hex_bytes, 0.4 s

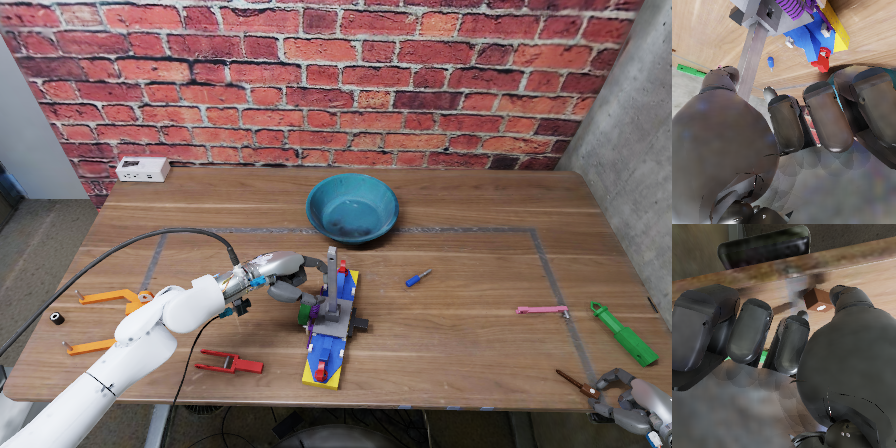R 538 869 295, -43 80 42, -70 0 -72, 32, tips -21 -135 248, -18 -175 248, -3 -137 150, 18 -140 143, 34 -151 127. L -28 746 467, 70 70 -13, 19 -1 98, 33, tips -46 144 238, -45 185 237, -19 146 142, 0 150 131, 19 159 122. Camera 890, 0 75 66, 100 0 0

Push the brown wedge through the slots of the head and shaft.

8058018787F781D80AA428008008008008008008008008008008008008008008008008008008008008009CD800800800800800800800800800800800800800800800
